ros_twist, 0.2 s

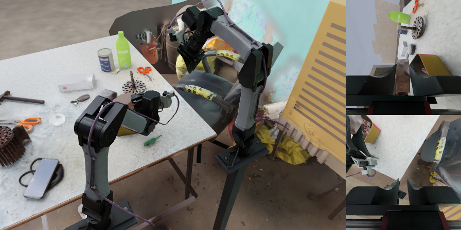R 319 -235 267, 37 23 -90, 49 -87 -2, 24. L 375 7 153, 96 -23 -17, -21 -18 -96, 39. Camera -426 276 829, 64 -36 -68, -49 -87 0

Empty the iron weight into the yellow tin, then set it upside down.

right_twist: {linear: {x: 0.000, y: 0.000, z: 0.000}, angular: {x: 0.00, y: 0.00, z: 0.00}}
right_gripper: {position: 0.024}
left_twist: {linear: {x: 0.001, y: -0.004, z: 0.009}, angular: {x: -0.03, y: -0.04, z: 0.01}}
left_gripper: {position: 0.000}
